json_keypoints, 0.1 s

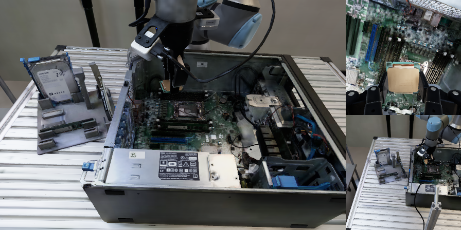R 348 -93 154, -2 0 -100, -96 -29 2, 45. Camera 763 -112 477, -69 5 -72, 2 100 5
{"arm": {"points": [350.9, -93.2, 274.0, 379.5, -83.9, 153.4, 317.4, -102.4, 154.7]}}

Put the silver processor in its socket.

{"arm": {"points": [322.7, -50.6, 192.1, 349.5, -49.2, 72.0, 295.3, -50.9, 72.1]}}
